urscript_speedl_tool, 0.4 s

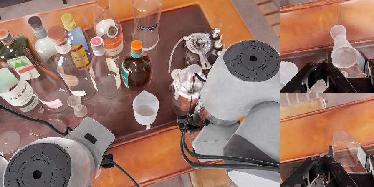R 154 626 186, 2 100 1, -100 2 -6, 47. L -131 622 102, -6 98 19, -99 -3 -15, 47. Camera 761, 0 91 42, 100 0 0

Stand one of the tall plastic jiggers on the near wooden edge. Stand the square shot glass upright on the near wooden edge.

speedl(in_tool([0.022, 0.034, 0.051, 0.00, -0.01, 0.00]), a=5) # right
rq_move(233) # right
speedl(in_tool([0.024, 0.011, 0.020, -0.02, 0.00, 0.00]), a=5) # left
rq_move(234) # left
